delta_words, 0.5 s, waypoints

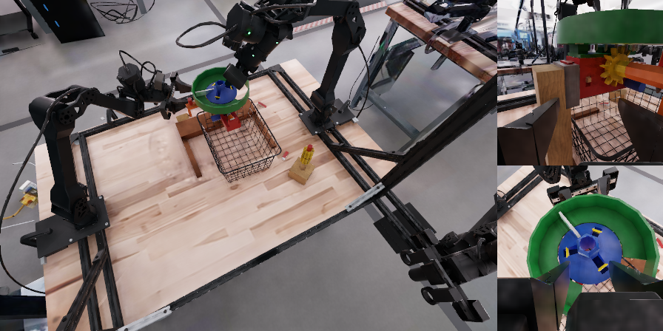R -46 458 549, -57 81 12, 34 10 94, 36. L -189 579 606, 100 -3 -7, -7 0 -100, 57. Camera 774, 1 87 50, 100 -1 0

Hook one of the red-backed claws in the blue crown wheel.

R right 56 up 2 near 17 tipnear 27 cw 20 tipright 3 close 1 L right 0 open 1
